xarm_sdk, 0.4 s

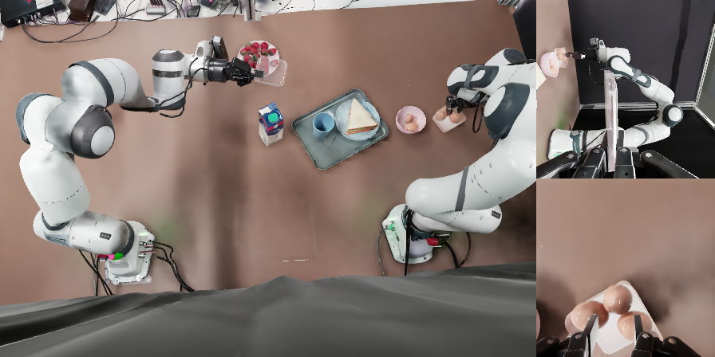R 425 -766 76, 0 0 -100, -4 -100 0, 40. L 470 -2 333, -24 -96 10, 3 9 100, 9. Camera -143 3 1304, 26 -1 -97, -6 -100 -1
right.set_servo_cartesian([425.4, -765.7, 76.0, 179.8, 0.3, -2.1])
right.set_gripper_position(384)
left.set_servo_cartesian([470.1, -2.1, 332.6, 84.3, 0.4, -14.2])
left.set_gripper_position(86)

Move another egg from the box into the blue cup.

right.set_servo_cartesian([434.4, -765.5, 63.3, 179.9, 0.1, -2.2])
right.set_gripper_position(383)
left.set_servo_cartesian([470.3, -2.1, 332.6, 84.4, 0.4, -14.2])
left.set_gripper_position(0)
